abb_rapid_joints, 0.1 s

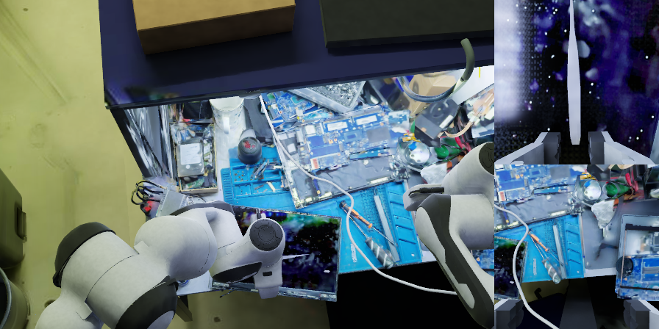R joints -1 -38 0 -159 1 121 45, 327 -395 298, -2 2 -100, -3 -100 -2, 78. L joints -36 30 -15 -134 24 162 60, 293 -13 21, 0 0 -100, -100 -6 0, 22. Camera 10 44 1548, 33 -2 -94, -7 -100 0
T_ROB_R: MoveAbsJ [-1.0,-37.8,-0.4,-159.1,1.0,120.5,44.8], vmax, fine, tool0;
T_ROB_R: g_MoveTo 78.0;
T_ROB_L: MoveAbsJ [-36.0,29.8,-14.6,-134.1,24.3,161.5,59.8], vmax, fine, tool0;
T_ROB_L: g_MoveTo 21.8;

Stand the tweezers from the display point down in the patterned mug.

T_ROB_L: MoveAbsJ [-36.2,30.1,-14.4,-134.0,24.4,161.8,59.7], vmax, fine, tool0;
T_ROB_L: g_MoveTo 15.6;
